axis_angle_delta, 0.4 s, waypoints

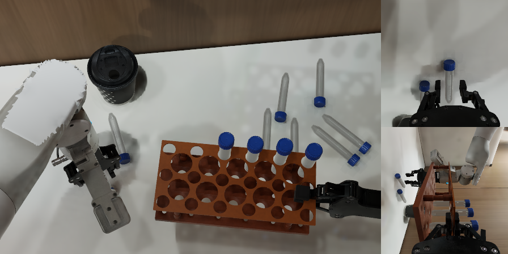R 437 -141 222, 24 97 0, -1 0 100, 4. L 556 155 52, 0 -7 -100, -35 93 -6, 31. Camera 208 35 970, 42 -4 -91, -10 -100 0

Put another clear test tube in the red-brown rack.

right position: 0.0 0.0 0.0; rotation: 0.56 -0.02 0.83 0.1; gripper: 0.0
left position: 0.2 -0.1 -3.2; rotation: -0.77 -0.64 -0.05 0.4; gripper: 3.2
